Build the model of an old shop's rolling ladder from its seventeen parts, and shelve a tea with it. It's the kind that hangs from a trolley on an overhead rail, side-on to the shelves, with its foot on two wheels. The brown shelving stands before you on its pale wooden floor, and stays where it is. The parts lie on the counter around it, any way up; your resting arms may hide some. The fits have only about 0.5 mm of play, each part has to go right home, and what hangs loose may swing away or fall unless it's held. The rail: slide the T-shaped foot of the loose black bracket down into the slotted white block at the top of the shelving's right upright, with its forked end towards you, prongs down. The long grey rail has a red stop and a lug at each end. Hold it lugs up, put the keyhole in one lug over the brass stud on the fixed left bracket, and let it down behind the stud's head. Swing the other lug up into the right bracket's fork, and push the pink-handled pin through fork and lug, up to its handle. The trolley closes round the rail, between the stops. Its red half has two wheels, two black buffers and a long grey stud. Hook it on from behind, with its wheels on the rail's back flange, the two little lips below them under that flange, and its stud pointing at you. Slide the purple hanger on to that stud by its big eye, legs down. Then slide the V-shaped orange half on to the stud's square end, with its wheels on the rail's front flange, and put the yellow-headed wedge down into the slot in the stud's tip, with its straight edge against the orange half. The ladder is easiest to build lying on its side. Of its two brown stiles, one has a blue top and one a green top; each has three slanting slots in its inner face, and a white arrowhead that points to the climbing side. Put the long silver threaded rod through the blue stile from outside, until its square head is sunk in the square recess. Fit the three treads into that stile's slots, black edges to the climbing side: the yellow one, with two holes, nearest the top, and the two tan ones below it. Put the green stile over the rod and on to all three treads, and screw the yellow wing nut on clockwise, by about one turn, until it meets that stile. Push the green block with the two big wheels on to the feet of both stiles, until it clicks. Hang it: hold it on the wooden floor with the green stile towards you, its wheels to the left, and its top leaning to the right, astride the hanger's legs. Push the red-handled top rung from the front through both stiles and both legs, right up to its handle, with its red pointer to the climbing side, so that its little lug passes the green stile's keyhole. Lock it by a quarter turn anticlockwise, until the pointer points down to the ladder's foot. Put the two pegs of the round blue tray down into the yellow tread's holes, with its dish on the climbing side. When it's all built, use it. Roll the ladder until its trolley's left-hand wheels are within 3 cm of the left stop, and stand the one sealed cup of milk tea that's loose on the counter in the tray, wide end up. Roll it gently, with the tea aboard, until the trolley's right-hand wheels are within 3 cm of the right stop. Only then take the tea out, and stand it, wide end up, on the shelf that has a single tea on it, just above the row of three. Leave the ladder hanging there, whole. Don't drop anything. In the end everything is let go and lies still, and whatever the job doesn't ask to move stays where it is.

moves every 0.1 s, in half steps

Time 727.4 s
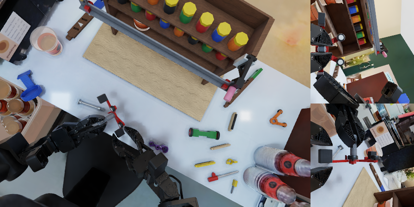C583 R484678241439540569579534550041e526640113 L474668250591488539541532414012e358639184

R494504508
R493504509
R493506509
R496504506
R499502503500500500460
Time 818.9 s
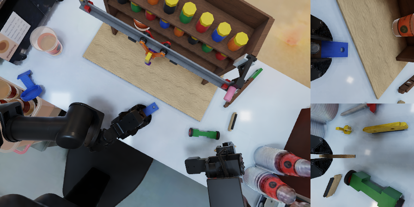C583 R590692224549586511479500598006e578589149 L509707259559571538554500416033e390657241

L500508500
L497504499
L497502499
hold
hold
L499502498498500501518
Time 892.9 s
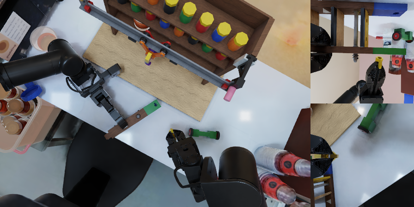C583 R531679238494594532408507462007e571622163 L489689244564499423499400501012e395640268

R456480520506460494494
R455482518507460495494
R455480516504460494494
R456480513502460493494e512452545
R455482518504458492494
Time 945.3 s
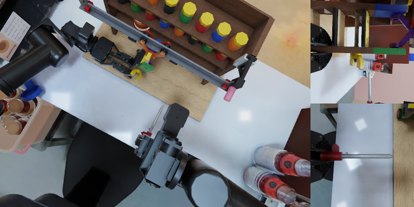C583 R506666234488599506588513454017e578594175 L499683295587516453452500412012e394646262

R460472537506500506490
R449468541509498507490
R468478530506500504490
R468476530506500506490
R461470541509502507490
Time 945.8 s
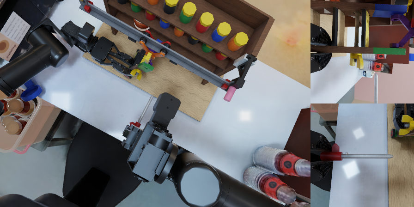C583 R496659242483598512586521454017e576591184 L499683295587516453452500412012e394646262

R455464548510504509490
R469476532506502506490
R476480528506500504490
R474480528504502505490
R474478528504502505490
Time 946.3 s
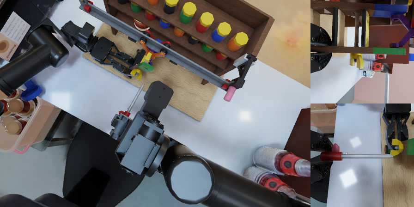C583 R489653250478596517584527454017e574590191 L499683295587516453452500412012e394646262

R479482524506500504490
R485488518
R497494516
R504498518e499514503
R505500515e498516501
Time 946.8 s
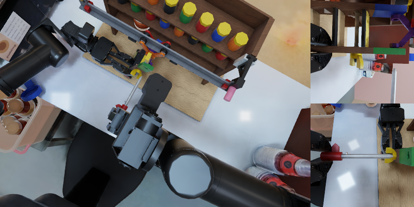C583 R487651254477595519584529454017e573591193 L499683295587516453452500412012e394646262

R501502510
R503500509
R504500511
R503502509
R501502510
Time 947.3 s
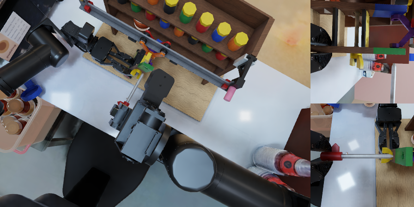C583 R488651256477595519584530454017e572592194 L499683295587516453452500412012e394646262

R500500506
hold
hold
hold
R503498509499500503490
R508496516
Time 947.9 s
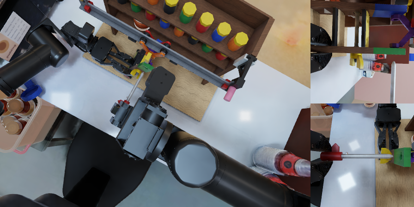C583 R489651258476595518584530454017e572591194 L499683295587516453452500412012e394646262

R512498521
R509500520
R509500518
R509500518
R510500522497500499490
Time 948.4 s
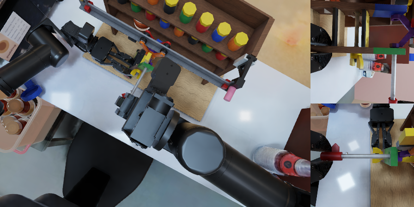C583 R492651262476595518584530454017e572591195 L499683295587516453452500412012e394646262

R512500523
R514500529e494510508
R517500530e494512508
R516500533
R517500530
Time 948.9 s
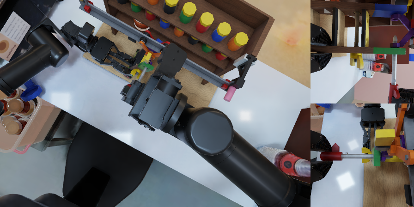C583 R495650269476596517584529454017e570592198 L499683295587516453452500412012e394646262

R515502531
R516500533
R518500532
R517500530
R509500518
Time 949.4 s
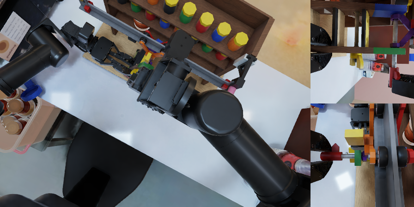C583 R500651277476596517584529454017e569592201 L499683295587516453452500412012e394646262

R504500511502500506490
R504500511505500509490
R507502513499502498490
R508502510491500486490 L499502498
R504500511497500497490
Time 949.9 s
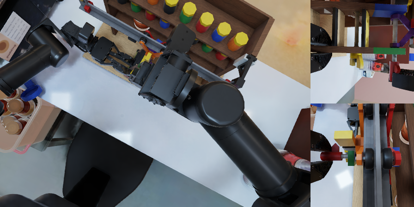C583 R501650279478596516584527453017e567592203 L499683295587516453452500412012e394646262

R504500511509500514490
R508502510503502503490 L499500498
R509502507493502487490
R504500511498500494490 L497500499
R503500509505500507490
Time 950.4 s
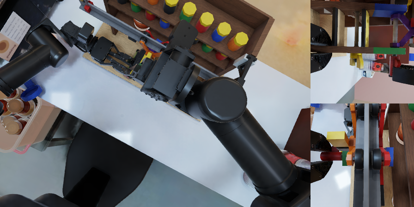C583 R502650281477596517584529454017e567592204 L499682295587516453452500412012e393646262

R505502509502500506490
R507502508
R505502507
R502500506
R501500504
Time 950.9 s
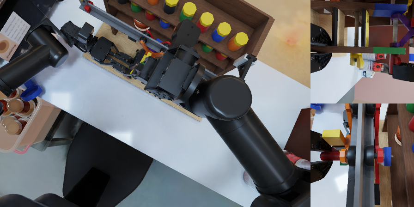C583 R502650282475595517583530454017e567592203 L499683295587516453452500412012e393646262

R503502503
R503502503
R503502503
R503502503
R503502503
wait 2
R500500500500500500519 L502500499
R497500497500500500519 L503502501
R497500497500500500516
R499500498500500500507
R502494499515504499500
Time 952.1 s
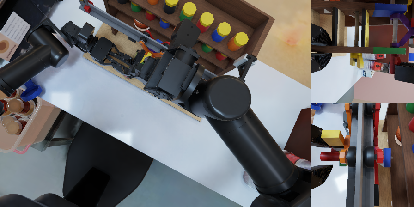C583 R502650282475595520583531454034e568592202 L499683295587516452452500412012e394646262

R506486500529510498500
R506480494534512499500
R506480492535512498500
R502492489534512499500
R490504484530510500500
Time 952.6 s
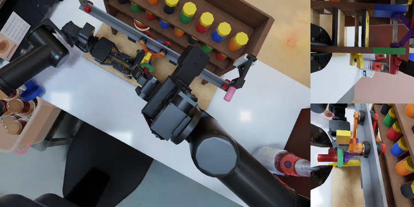C583 R505646284482584552578544456035e574595188 L499683294586516452452500412012e394646262

R490512484527510503500
R488516485524510508500
R493516486522508520500
R490514484520504527500
R499514485518506528500
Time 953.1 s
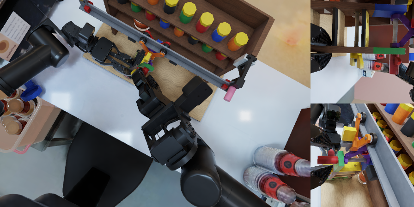C583 R504647284477567571569563463035e577602176 L499683294586516452452500412012e394646262

R495514487517506530500
R498516488515504531500
R498516488515502531500
R498514488515502531500
R497514491513500531500
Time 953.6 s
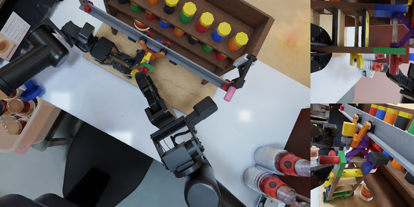C583 R504647283464544582547585475035e577606163 L499683295586516452452500412012e394646262

R499514492513500531500
R501514491513500531500
R499516492511500532500
R500516494511500532500
R498514494513500531500
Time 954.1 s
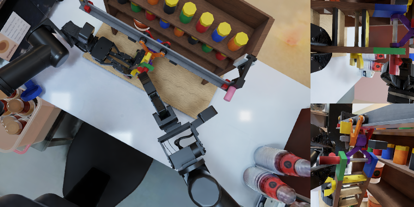C583 R504647283454516588517598491035e576610157 L499683295587516453452500412012e394646262

R495514498513500531500
R491514499511498532500
R492514501513496531500
R494512502513494531500
R494512502513494531500
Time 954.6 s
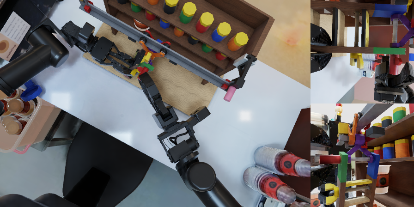C583 R503648284451488586488599507035e573617161 L499683295587516453452500412012e394646262

R495508504515494531500
R492508503516494533500
R496510501507496519500
R496512501
hold
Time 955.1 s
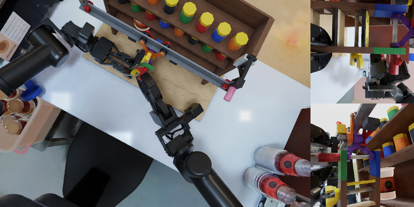C583 R503649284451473583472595515035e570623165 L499683295587516453452500412012e394646262

hold
R496500499
R496500499
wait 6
R498500501503500503500
R496498506504502505500
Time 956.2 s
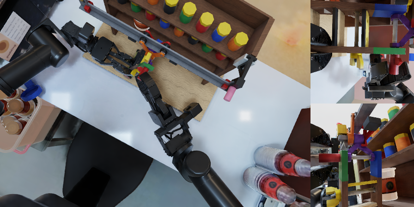C583 R502648285452471583470594515035e570624166 L499683295587516453452500412012e394646262

R496502508504502505500
R498500507505502507500
R499502504501500504465
R501502502501500502465
R505500502500502500475
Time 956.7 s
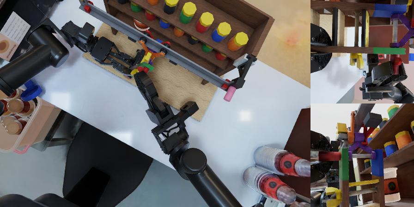C583 R501648286453468582467593517017e568626168 L499683295587516453452500412012e394646262

R504500501500502500484
R504500501500502500484
R504500501500500500484
R506502504498500494490
R508502506493500487490
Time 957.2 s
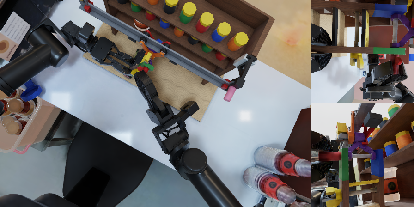C583 R500648286452469582468593516017e569626168 L499683295587516453452500412012e394646262

R506504504488502477490
R506504504484502467490
R507504502481502464490
R507504502481502464490 L501500496
R508504499481502464490 L501500496
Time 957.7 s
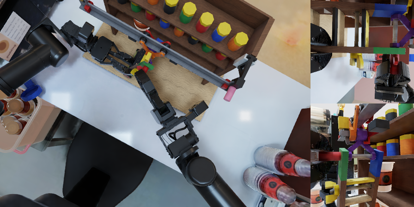C583 R500650286447499585497600500017e573616163 L499683295587516453452500412012e394646262

R509504501481500464490 L501500496
R509502501481500464490 L501498496
R509502501483502464490 L501500496
R507502502484502465490 L501500496
R507500502482502466490 L499498496
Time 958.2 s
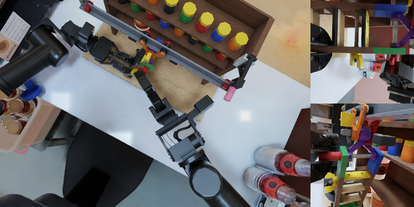C583 R501651286452530582530594483017e576609163 L499683295587516453452500412012e394646262

R509500501481500464490
R509500501484500465490
R508500504484502465490
R508498504482502466490
R507498502482500466490
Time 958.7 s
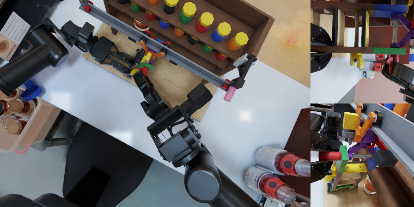C583 R502652285464555575555578469017e577606170 L499683295587516453452500412012e393646262

R508498504483500464490
R508498504483500464490
R506498504484502465490
R506498504484502465490
R506498504484500465490
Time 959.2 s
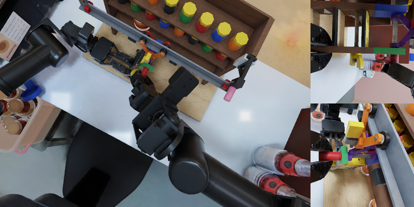C583 R503653284488577562577546457017e574601187 L499683295587516453452500412012e393646262

R508496506484500465490
R508496506482500466490
R505496507491500480490
R503496508500500494490e495482515
R504496505e501488502
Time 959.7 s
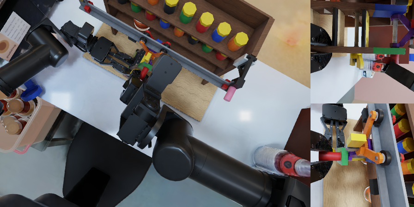C583 R503653284503584554585527454017e570596198 L498683295587516453452500412012e393646262

R504496505
R504496505
R504496505
R504496505
R504496505
R504496505
R504496505
R503498503
R503498503
R501498504
R501498504
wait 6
R503498501500502500514 L502502499500500500514
R503498501500502500506 L502502499500500500514
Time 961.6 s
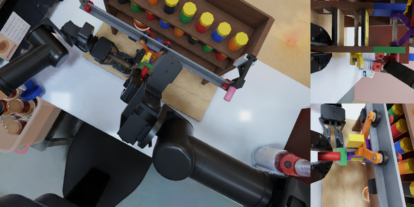C583 R504652285504583555584527453020e570596198 L499682294586516452452500412017e393646262

L500502500500500500512
R495506491 L498500507500498500505
R495506491 L498500507
R493506492 L498500507
R493506492 L498500507
R493506492 L499502509
R495506493 L479498518
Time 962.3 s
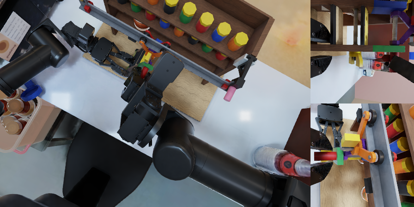C583 R504652286504583555584527453023e570595198 L498682294586516452451500413025e393645262

R495506493 L461494527
R497504492 L455494522503496503500
R501504491 L459496510506498506500
R509506488e509478488 L464500477517502513500
R512504487e512474485 L467506454526504520500
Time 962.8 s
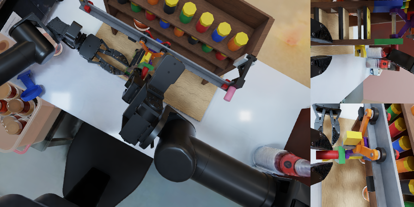C583 R505652285503584555584527453023e570594197 L488682294584527454451505413025e381642262

R519502487 L465508436530506524500
R518504485 L465506436530506524500
R517504483 L464506439530506524508
R516504484 L463506443531506523508
R516504486 L458504447530506524514
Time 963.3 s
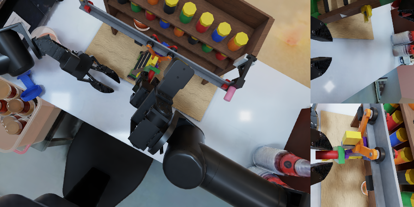C583 R510652282504583555584527453023e573592192 L479684280573557462444518419032e361631260

R516504486e510484480 L455504450528506526511
R518504485e509484478 L453504457525508529516
R518502485 L450504460523508530511e472466499
R516504486 L446502472521508531515e482472502
R516504484 L443502478516508533511
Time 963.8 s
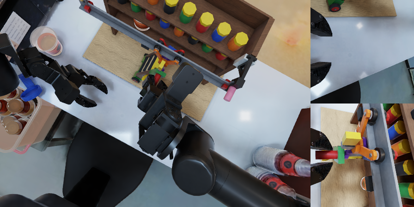C583 R514652280504583555584527453023e575590188 L465686270551582472433516427053e353621260

R511504488 L443502488514508533515
R507504489 L441502495512510534511
R502504493 L435504502511508537515
R498504494 L432504505511508537511
R496504495 L432504507513508531516
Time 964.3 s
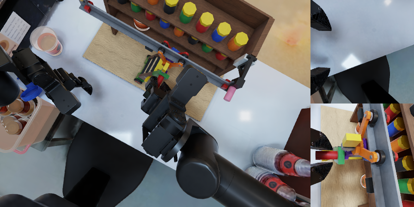C583 R516652279504583555584527453023e576589185 L449687269521595477425501434072e355618264

R498504494 L431506509514508529512
R498504494 L449506505511506519508
R496504495 L451506505514506514512
R496504495 L435508508519506519510
R498504494 L441508506517506517507
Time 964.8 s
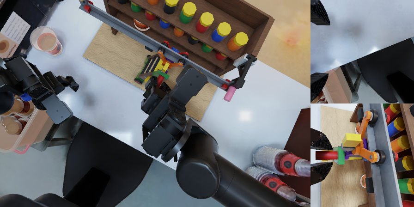C583 R516652279504583555584527453023e576589185 L433688271500600491421495439090e352613263

R498504494 L441508502517508513506
R497504497 L432510507524508513500
R497504497 L439510500519508510500
R498504494 L439512496519508510500
R498504494e500490500 L436510504523508511500
